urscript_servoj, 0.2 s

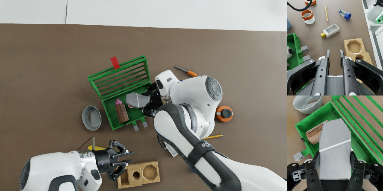R joints 17 16 11 -113 39 138 -76, 542 -13 108, -2 54 -84, 97 -18 -14, 61. L joints 1 -27 -41 -150 -82 129 109, 329 33 152, 1 -71 -71, -100 -2 0, 23. Camera 449 0 875, 16 -2 -99, 2 -100 2
servoj([0.2973, 0.2861, 0.1952, -1.9653, 0.6825, 2.4169, -1.3269]) # right
rq_move(78) # right
servoj([0.0206, -0.4643, -0.7223, -2.6262, -1.4227, 2.2502, 1.8964]) # left
rq_move(187) # left

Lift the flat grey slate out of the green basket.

servoj([0.2405, 0.1814, 0.2117, -2.0854, 0.9278, 2.4495, -1.3189]) # right
rq_move(197) # right
rq_move(185) # left
